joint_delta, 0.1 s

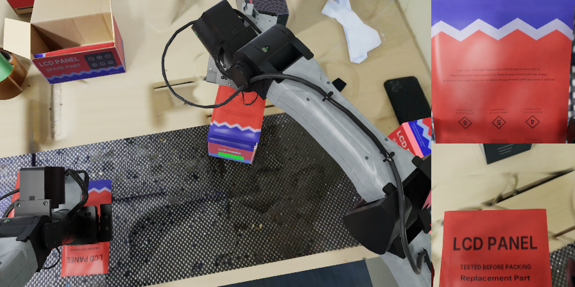R joints 37 144 149 -71 27 46, 497 -35 159, 56 -15 -81, -27 -96 0, 97. L joints 0 80 35 -30 0 0, 250 311 21, 26 0 -97, 1 -100 0, 97. Camera 108 56 747, 37 -2 -93, -7 -100 0

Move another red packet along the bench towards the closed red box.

R507399449508513508501 L498513499508501500501
